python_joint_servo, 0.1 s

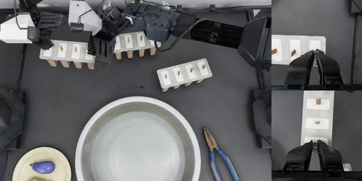R joints -20 34 -24 17 46 -29, 179 140 161, 0 61 -79, 100 0 0, 8. L joints 50 -6 23 -11 87 143, 183 264 175, -30 1 -95, 2 100 0, 2. Camera -149 3 795, 30 1 -95, 0 -100 -1
right.servo_j([-0.352, 0.597, -0.424, 0.302, 0.805, -0.504])
right.gripper.move(0.008)
left.servo_j([0.866, -0.098, 0.401, -0.192, 1.510, 2.504])
left.gripper.move(0.002)

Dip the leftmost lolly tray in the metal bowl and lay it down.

right.servo_j([-0.376, 0.638, -0.436, 0.336, 0.767, -0.539])
right.gripper.move(0.000)
left.servo_j([0.899, -0.053, 0.451, -0.184, 1.430, 2.546])
left.gripper.move(0.000)
